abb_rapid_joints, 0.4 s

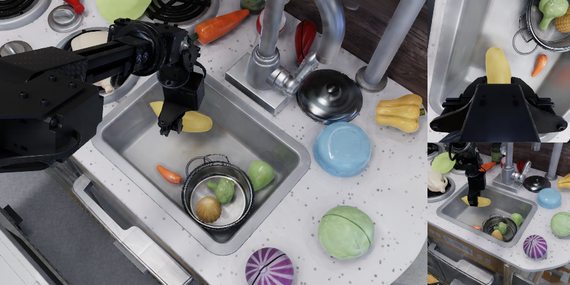R joints 22 32 10 0 47 89, 339 141 1, 1 0 -100, -92 -40 -1, 29. Camera 138 -114 550, 33 31 -89, 68 -73 0
MoveAbsJ [22.0,32.1,9.5,0.5,46.8,88.7], vmax, fine, tool0;
g_MoveTo 28.9;

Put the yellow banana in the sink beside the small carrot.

MoveAbsJ [22.0,36.0,9.5,0.0,44.2,88.7], vmax, fine, tool0;
g_MoveTo 21.0;
